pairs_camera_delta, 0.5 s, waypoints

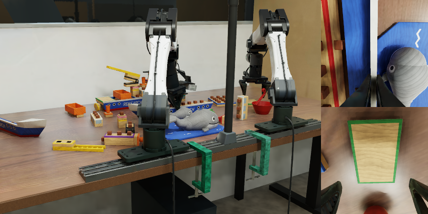R 438 -54 1568, 0 97 24, 100 -1 4, 87. L 67 -2 1370, 21 91 35, 48 22 -85, 7. Camera 379, 0 -97 -24

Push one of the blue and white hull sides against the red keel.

R: grip=-1 | L: position x=+2 y=-2 z=+6 rotation rx=+0.3 ry=+0.6 rz=-0.5 grip=-7
